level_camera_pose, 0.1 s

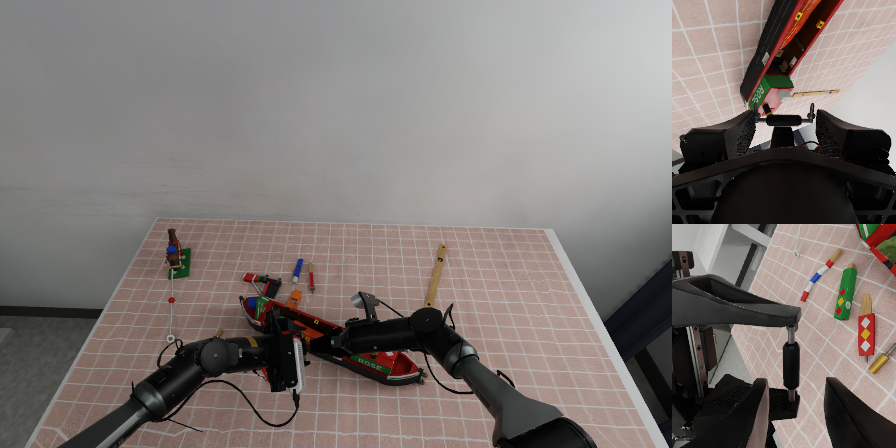R -34 683 335, -89 44 8, 43 79 44, 30. L -73 693 334, 61 68 41, -13 -42 90, 59. Camera 890, 0 71 70, 100 0 0
R491671334411544508543579544030 L482673333561568541487458590059

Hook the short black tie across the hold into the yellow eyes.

R488672334408539505537581545029 L482673333561568541487458590019
